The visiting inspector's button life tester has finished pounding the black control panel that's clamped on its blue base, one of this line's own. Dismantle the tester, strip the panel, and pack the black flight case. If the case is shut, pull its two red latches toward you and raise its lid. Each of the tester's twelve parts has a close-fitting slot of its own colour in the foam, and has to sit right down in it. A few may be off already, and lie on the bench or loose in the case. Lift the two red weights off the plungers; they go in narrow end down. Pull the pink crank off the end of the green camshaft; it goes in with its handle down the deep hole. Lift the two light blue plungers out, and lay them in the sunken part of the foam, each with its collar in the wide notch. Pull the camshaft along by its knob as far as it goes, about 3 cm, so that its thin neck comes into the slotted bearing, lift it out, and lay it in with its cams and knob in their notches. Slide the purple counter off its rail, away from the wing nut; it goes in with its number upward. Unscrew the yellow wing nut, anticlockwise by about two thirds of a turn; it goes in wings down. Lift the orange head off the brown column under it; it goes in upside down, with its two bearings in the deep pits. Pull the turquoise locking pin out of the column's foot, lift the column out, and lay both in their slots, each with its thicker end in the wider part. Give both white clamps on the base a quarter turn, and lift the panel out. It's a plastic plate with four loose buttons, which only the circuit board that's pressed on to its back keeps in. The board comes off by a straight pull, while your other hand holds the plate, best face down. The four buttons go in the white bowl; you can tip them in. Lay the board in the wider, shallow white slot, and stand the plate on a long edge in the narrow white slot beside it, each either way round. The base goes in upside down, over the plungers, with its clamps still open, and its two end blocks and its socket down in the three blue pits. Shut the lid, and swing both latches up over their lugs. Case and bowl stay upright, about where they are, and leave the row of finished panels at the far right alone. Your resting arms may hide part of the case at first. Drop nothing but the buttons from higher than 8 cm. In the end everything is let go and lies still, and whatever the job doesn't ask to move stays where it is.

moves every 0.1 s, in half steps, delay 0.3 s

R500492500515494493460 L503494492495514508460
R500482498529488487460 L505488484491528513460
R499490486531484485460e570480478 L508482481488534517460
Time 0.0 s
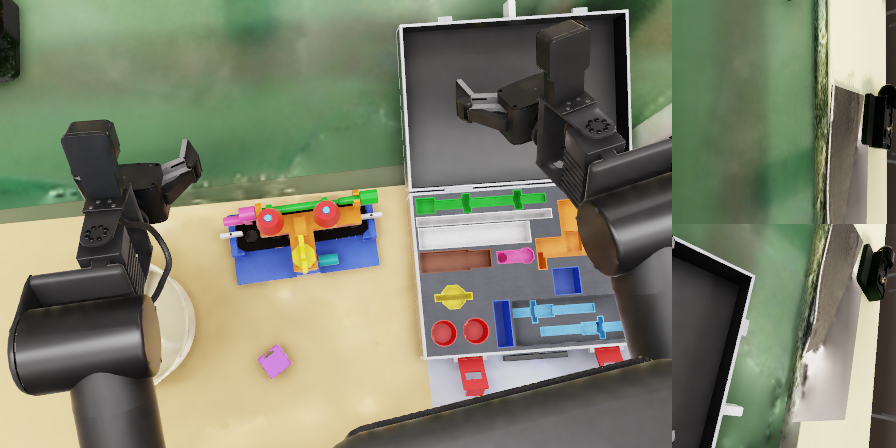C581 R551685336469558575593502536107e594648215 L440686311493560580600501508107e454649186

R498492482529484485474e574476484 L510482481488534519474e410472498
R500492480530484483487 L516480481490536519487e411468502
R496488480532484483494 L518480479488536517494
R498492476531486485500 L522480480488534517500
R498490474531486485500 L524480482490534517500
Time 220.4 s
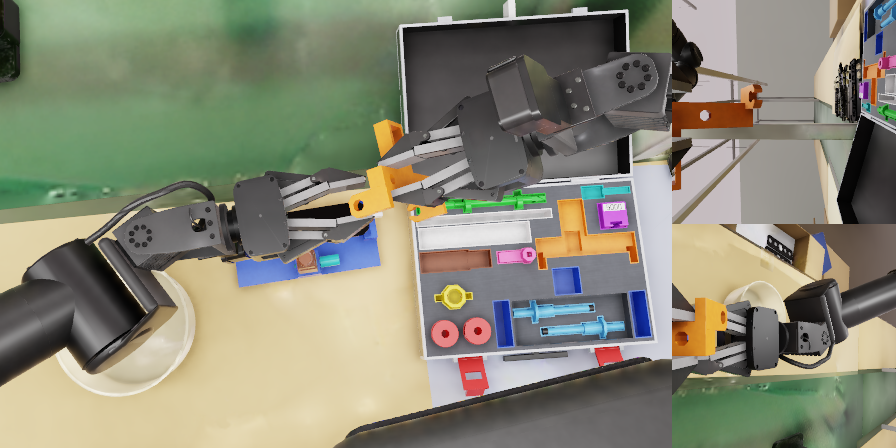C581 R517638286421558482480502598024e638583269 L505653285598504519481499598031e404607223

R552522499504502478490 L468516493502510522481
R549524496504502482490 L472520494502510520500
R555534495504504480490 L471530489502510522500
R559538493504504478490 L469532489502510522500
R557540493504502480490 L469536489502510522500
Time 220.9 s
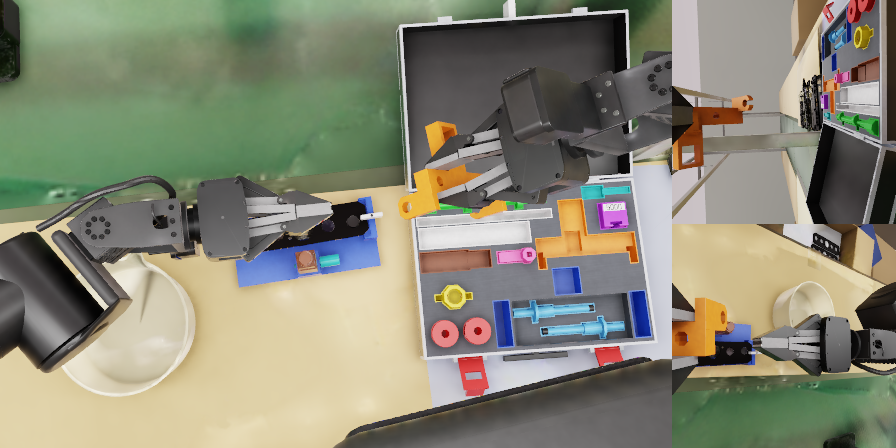C581 R528643286432572486481502598024e642580265 L498658282597520511489495599000e401601220

R557542491504502482490 L471540489502510524500
R557544489502502482490 L469544489500510524500
R555546487500502482490 L471546489500512522500
R555548489502504482490 L473550490502512522500
R553548487502504482490 L477550488502510522500e502506500
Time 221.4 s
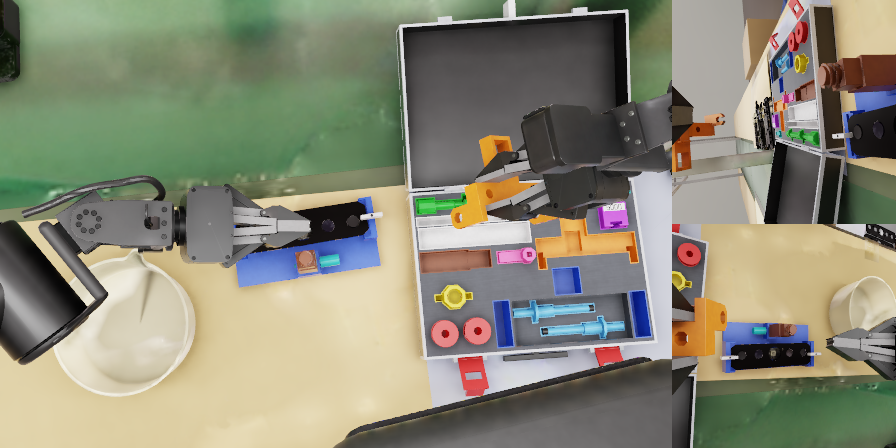C581 R543654285445583490484501599024e645579259 L491668279592540503500492600000e400598221

R553550487502502482490 L477550488500510524500e504508502
R551552488502502482490 L479552486500510522500
R551552486500502482490 L483552486500512522500
R549552486500504480490 L483554486500512522500
R549554486502504480490 L485550489500512522500
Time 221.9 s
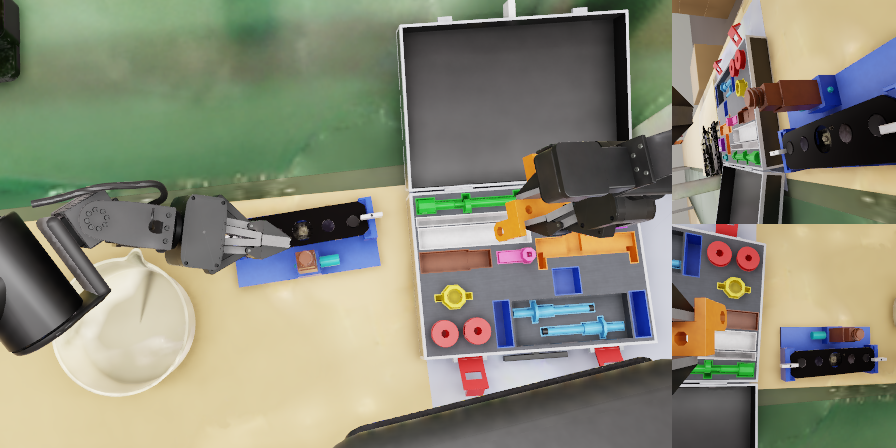C581 R557666283460591494487501599024e647581255 L485681276581558495512492599000e400599222

R547554488502502480490 L485550489500510522500
R543556486502502478490 L491546491502510522500
R537550491502502478490 L493542491500510520500
R527542490500502482490e489526515 L499532494501510516500
R523534494501502486490e491524509 L497526494501508514500
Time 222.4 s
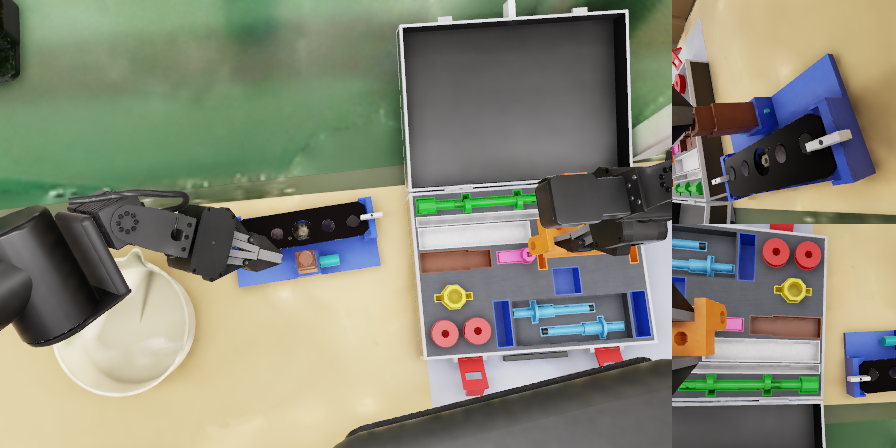C581 R571681281479598498490500599024e646584256 L480695273565575488524495597000e403600227

R511522491501500494490 L496516496499504508500
R509518493501500492490 L499514494499504508500
R508520497501502488490 L498518496501506512500
R504518496501502490490 L502516496499506510500
R502514502501500492490 L502512496499506508500
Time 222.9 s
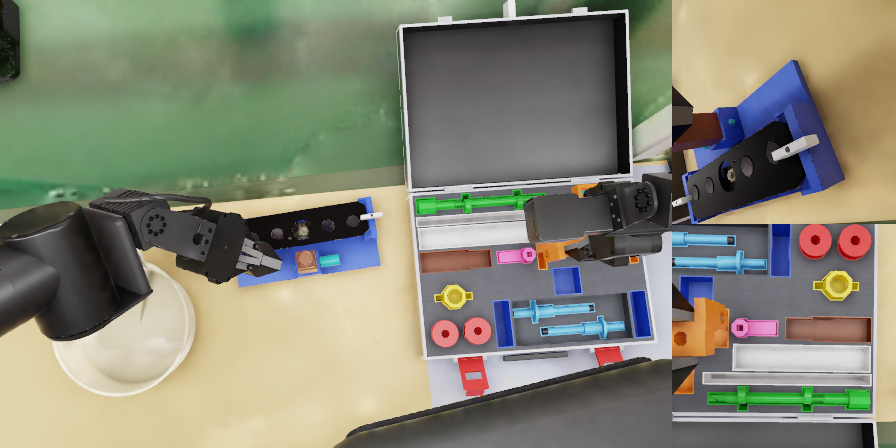C581 R575688280489599499491500600024e643588260 L480700273557581486529497596000e405601230

R504514500501500492490 L498514496499504510500e508488523
R504514500503502492490 L498512496499504508500e510486525
R504512498501502492490 L498510500501506508500
R502510500 L498508502501504508500
R500504502 L500504498
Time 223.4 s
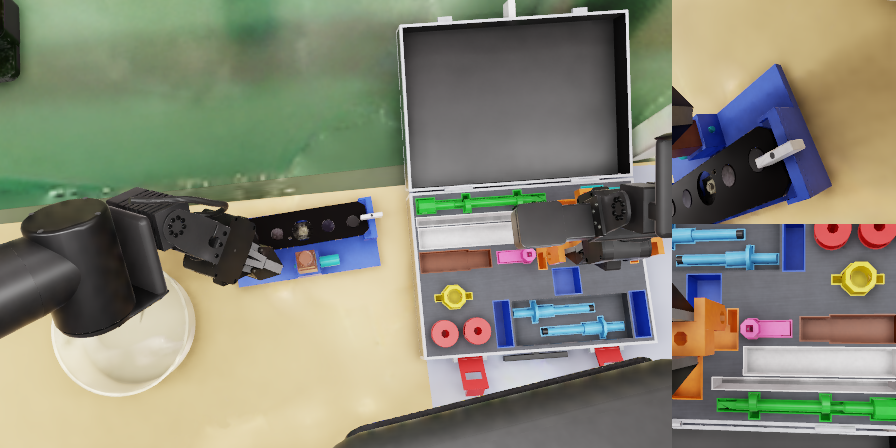C581 R577692279498600500492500600024e640591264 L480704272550585483533499594000e406601234

L500502498
hold
hold
hold
hold
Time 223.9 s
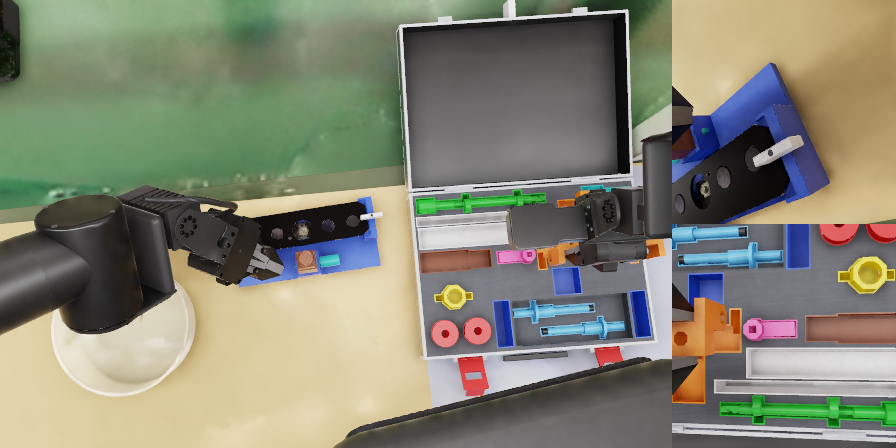C581 R577693279500600500493500600024e638593266 L480705272547587483534500594000e408600236

R498510500
R498518500
R498520498
R498518498
R498516498500500502490
R498514498
R502512498
R502512498
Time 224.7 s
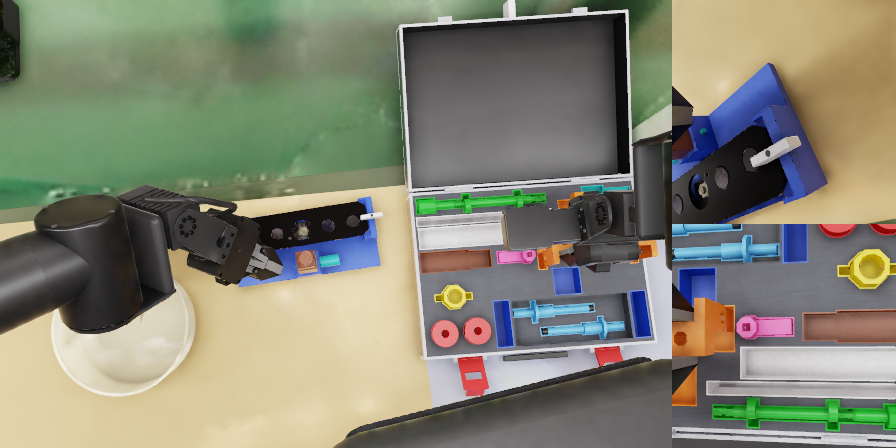C581 R576697279499600500493500600024e637595266 L480705272547587483534500594000e408600236

R500508498
R500504498
hold
hold
R498500498
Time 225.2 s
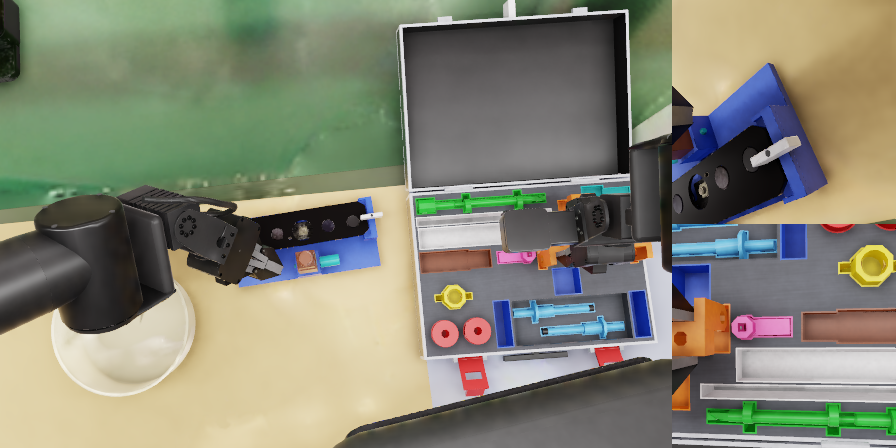C581 R576699279499600500493500600024e637595266 L480705272547587483535500594000e408600236

R498502498
R500504498
R502504500
R502506500
R502506500
R502506498
R500506498
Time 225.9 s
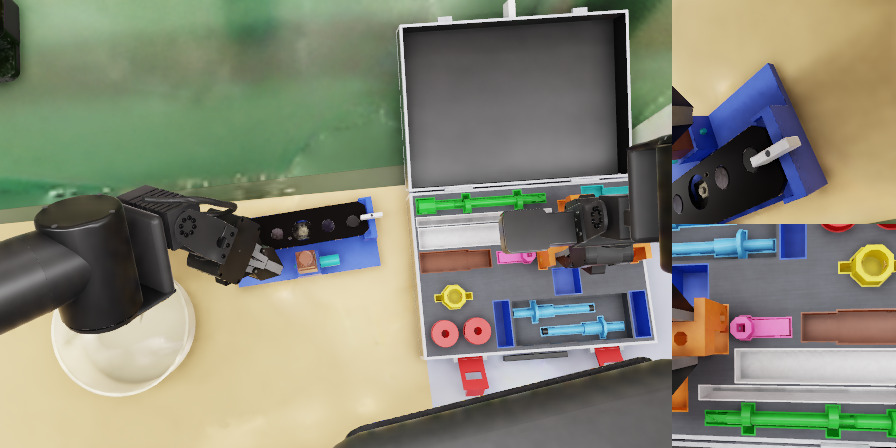C581 R576700279499600500493500600024e637596266 L480705272547587483535500594000e408600236

R500504498
hold
hold
hold
R500510500
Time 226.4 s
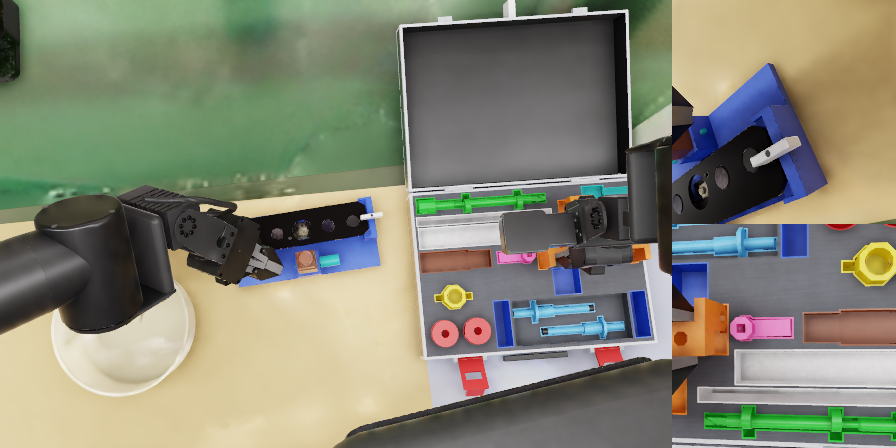C581 R577701279499600500493500600024e637597266 L480705272547587483535500594000e408600236

R500520500
R500524498
R498524498
R498524498
R500524498
R500514498
R500504498
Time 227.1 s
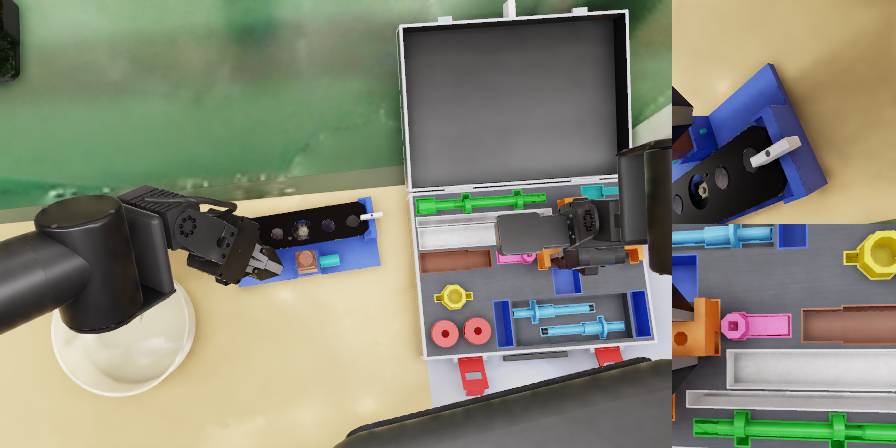C581 R577707279499600500493500600024e636598267 L480705272547587483535500594000e408600236

R500500500498498500514
R500500500498498500512
R500500500500500500510
hold
hold
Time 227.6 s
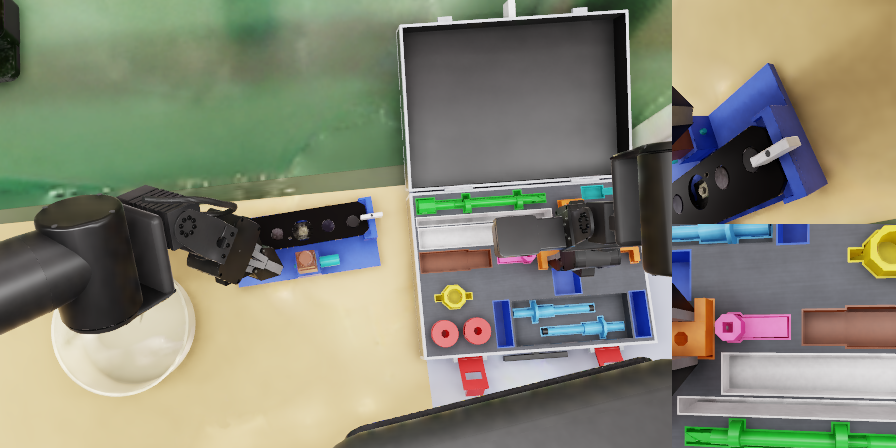C581 R577708279499600499492500600033e635599267 L480705272547587483535500594000e408600236

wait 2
R500480500
R500460500
R498430504
R497408506
R497438510
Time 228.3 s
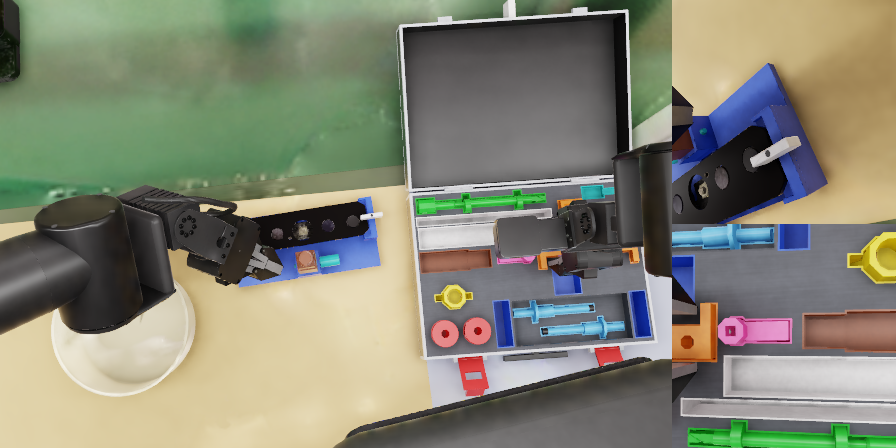C581 R577705278499600499492501600034e636598267 L480705272547587483535500594000e408600236

R497478510
hold
hold
hold
R500478500498518500490
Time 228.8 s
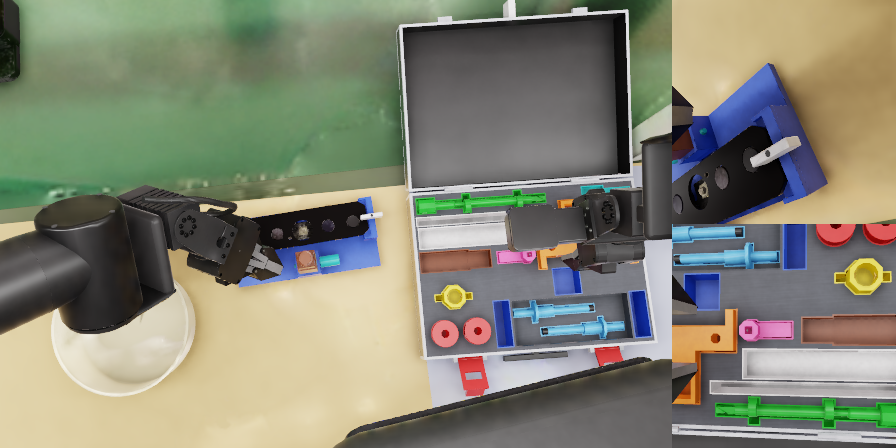C581 R576693279499600500492500600034e639593266 L480705272547587483535500594000e408600236

R498456500496534500490
R487450509498538500493
R485454509496538500500
R479458508496538502500
R479460510496540500500
R477466508496540500500e493486515
